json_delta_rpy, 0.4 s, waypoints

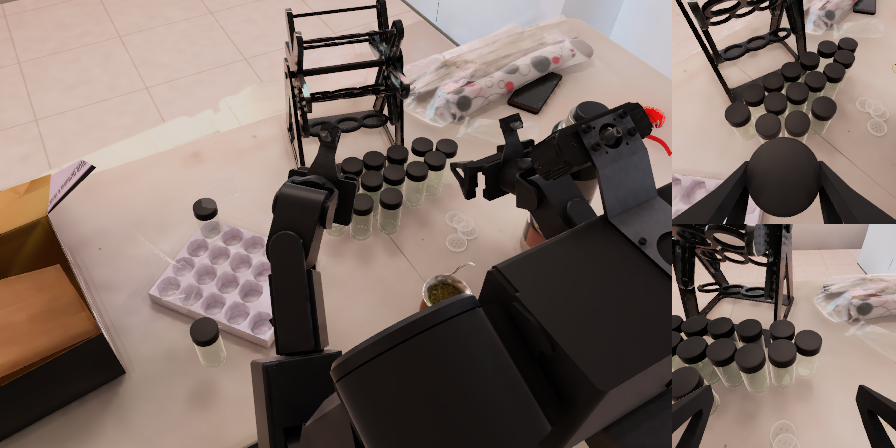R 439 -238 181, 93 -1 -38, -2 -100 -2, 99. L 456 45 233, 58 -57 -57, -71 -71 -1, 44. Camera -118 344 897, 58 -30 -76, -47 -88 0

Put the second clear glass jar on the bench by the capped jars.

{"right": {"position": {"x": -0.1, "y": -2.2, "z": 1.0}}, "left": {"position": {"x": -25.5, "y": -121.3, "z": -79.1}, "rotation": {"roll": -0.6, "pitch": 0.7, "yaw": -13.4}, "grip": 0.00}}
